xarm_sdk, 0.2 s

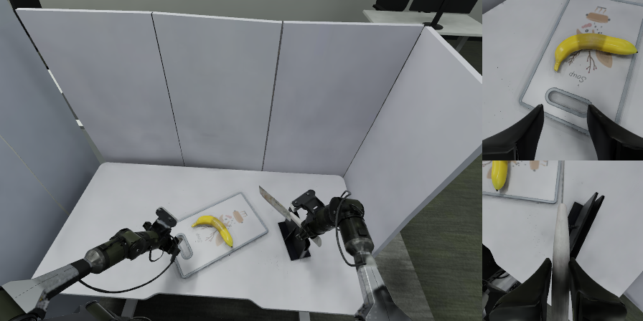R 282 -252 225, 25 18 -95, 66 -75 3, 18. L 261 173 135, 50 -25 -83, -55 -83 -8, 49. Camera -96 -65 929, 67 4 -74, 8 -100 2
right.set_servo_cartesian([281.7, -252.3, 225.1, 178.1, -18.0, 42.2])
right.set_gripper_position(155)
left.set_servo_cartesian([260.6, 172.6, 135.0, -174.2, -33.7, -36.5])
left.set_gripper_position(415)

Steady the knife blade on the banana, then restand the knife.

right.set_servo_cartesian([268.3, -271.6, 222.5, 178.1, -19.6, 30.5])
right.set_gripper_position(0)
left.set_servo_cartesian([261.6, 172.1, 135.6, -174.1, -34.2, -36.6])
left.set_gripper_position(423)
